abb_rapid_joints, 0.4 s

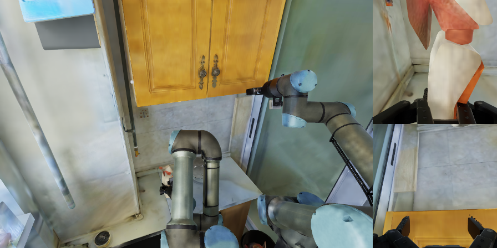R joints 66 -132 117 -139 -78 -6, 419 -190 754, 89 -16 -44, 18 98 0, 88. L joints 68 -27 143 -267 -63 170, 521 275 180, 89 13 -43, 12 -99 -6, 33. Camera -269 436 1055, 82 -31 -49, -35 -94 0
T_ROB_R: MoveAbsJ [65.8,-132.1,117.3,-139.2,-78.0,-5.6], vmax, fine, tool0;
T_ROB_R: g_MoveTo 87.6;
T_ROB_L: MoveAbsJ [67.5,-27.0,143.2,-267.3,-62.5,170.3], vmax, fine, tool0;
T_ROB_L: g_MoveTo 33.2;

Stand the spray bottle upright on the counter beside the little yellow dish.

T_ROB_R: g_MoveTo 87.4;
T_ROB_L: MoveAbsJ [72.6,-24.7,143.7,-271.4,-67.8,173.4], vmax, fine, tool0;
T_ROB_L: g_MoveTo 0.4;
